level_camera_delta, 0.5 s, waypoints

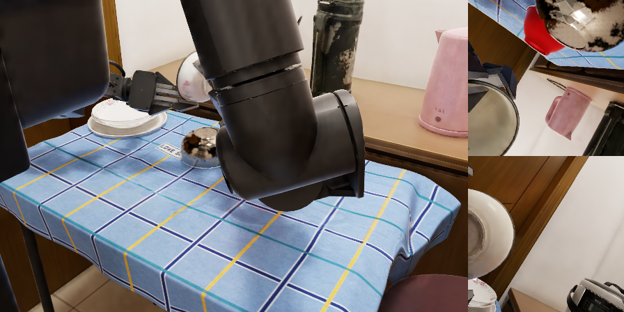R -57 291 846, -53 -22 82, 32 84 43, 106. L -87 337 835, 98 12 -13, 17 -85 50, 8. Camera 496, 0 49 87, 100 0 0

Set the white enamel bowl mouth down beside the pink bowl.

R493497511499500500478 L500500500500500500492
